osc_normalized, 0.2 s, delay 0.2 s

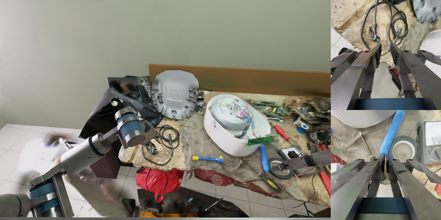R 415 -543 76, 32 3 -95, 12 -99 1, 4. L 512 42 141, 35 -23 -91, 48 -79 38, 23. Base. Camera 51 0 808, 73 0 -68, 0 -100 0

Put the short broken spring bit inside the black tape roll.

[0.062, -0.107, -0.086, 0.003, 0.014, -0.006, 1.00, 0.000, 0.000, 0.000, 0.000, 0.000, 0.000, 0.46, 0.000, 0.000, 0.004]
